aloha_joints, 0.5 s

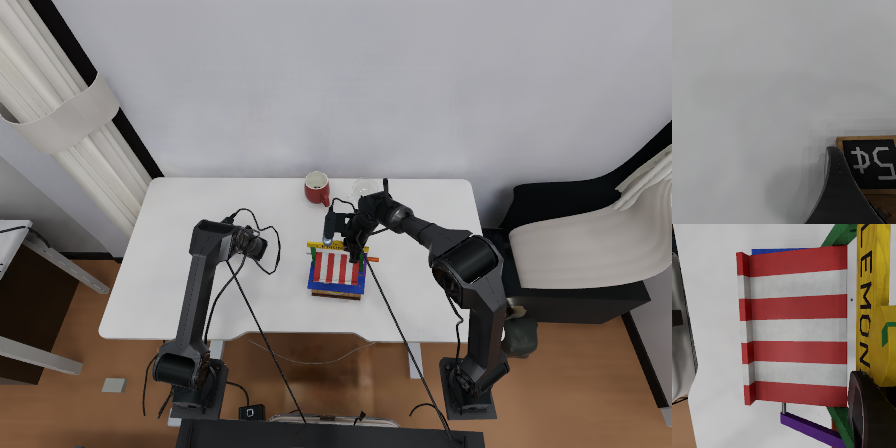R joints 32 113 -79 13 49 -58, 328 -39 220, 6 25 -97, 99 -10 3, 6. L joints -10 154 -78 -79 -48 22, 464 368 13, 48 62 -61, 79 -61 0, 33. Camera -135 -16 1090, 52 1 -85, 1 -100 -1
[-0.173, 2.680, -1.355, -1.385, -0.839, 0.391, 0.33, 0.564, 1.973, -1.375, 0.229, 0.853, -1.017, 0.06]

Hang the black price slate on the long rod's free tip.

[-0.173, 2.680, -1.355, -1.385, -0.839, 0.391, 0.00, 0.558, 1.992, -1.356, 0.248, 0.815, -1.039, 0.03]
